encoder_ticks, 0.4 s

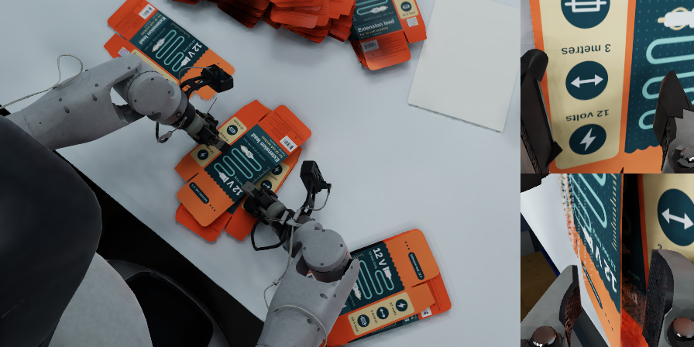R joints -72 -83 78 -67 -21 -5 68, 383 -19 31, 13 85 -50, -7 -50 -86, 34. L joints 64 -72 -62 -76 36 7 -62, 428 104 29, 20 -48 -85, -12 -88 47, 50. Camera 194 -196 1210, 19 15 -97, 62 -78 0
1227,1107,2940,1290,1809,1995,2822,34,2782,1223,1346,1185,2457,2130,1347,50

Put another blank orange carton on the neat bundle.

1235,1091,2925,1297,1798,2006,2806,35,2780,1222,1348,1190,2458,2128,1348,50
